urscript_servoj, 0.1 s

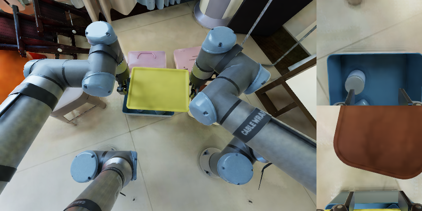R joints -47 -74 -123 -73 90 136, 349 -155 203, 0 -1 -100, -100 6 0, 63. L joints -90 -75 -122 -72 90 273, 365 169 203, 0 1 -100, 100 -5 0, 64. Camera 79 7 766, 31 1 -95, 1 -100 0
servoj([-0.8123, -1.2909, -2.1511, -1.2802, 1.5678, 2.3824]) # right
rq_move(71) # right
servoj([-1.5725, -1.3134, -2.1345, -1.2631, 1.5764, 4.7583]) # left
rq_move(70) # left

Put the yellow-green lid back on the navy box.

servoj([-0.7763, -1.3223, -2.1233, -1.2674, 1.5712, 2.4174]) # right
rq_move(70) # right
servoj([-1.5199, -1.3022, -2.1388, -1.2708, 1.5731, 4.8135]) # left
rq_move(71) # left
